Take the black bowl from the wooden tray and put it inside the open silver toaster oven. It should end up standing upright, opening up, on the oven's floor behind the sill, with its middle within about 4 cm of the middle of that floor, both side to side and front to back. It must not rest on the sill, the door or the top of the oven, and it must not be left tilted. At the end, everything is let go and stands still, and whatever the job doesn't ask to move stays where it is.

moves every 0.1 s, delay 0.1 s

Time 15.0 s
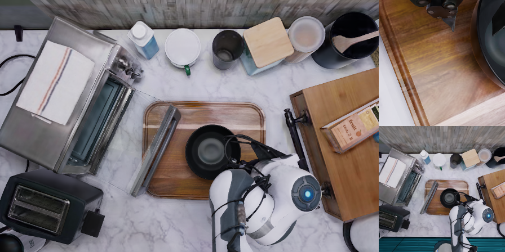C588 R534750232477597510588525460042e514599147

hold
hold
R500500499500500501460
R500500499500500500460
R500500499500500500460
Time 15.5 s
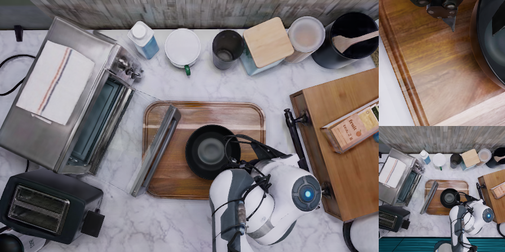C588 R534750232477597510588525460020e514599147

R500500499500500500473
R500500499500500500488
R500501498
R500500498
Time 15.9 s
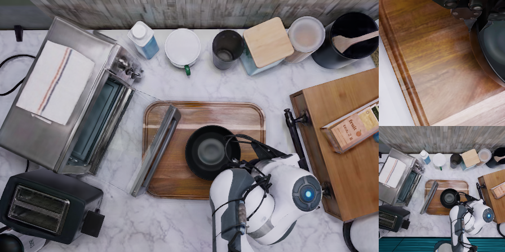C588 R534749232477597510588525460004e515599146

R500500498
R500500498
R500500498
R500500498
R500500498
R500491498
R500482498
R498464498
R496446498
R479435499
R465430500500502502497
